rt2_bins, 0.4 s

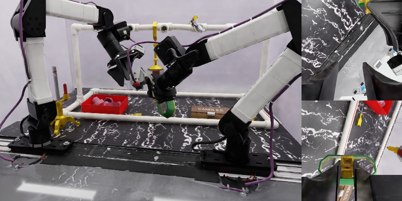R 168 -56 140, 45 61 -65, 64 29 71, 22. L 178 64 201, -18 -59 -79, -48 -64 59, 47. Camera -589 -155 383, 94 15 -31, 16 -99 0

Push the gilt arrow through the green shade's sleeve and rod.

0 156 100 133 145 140 81 232 172 131 90 156 65 64 128
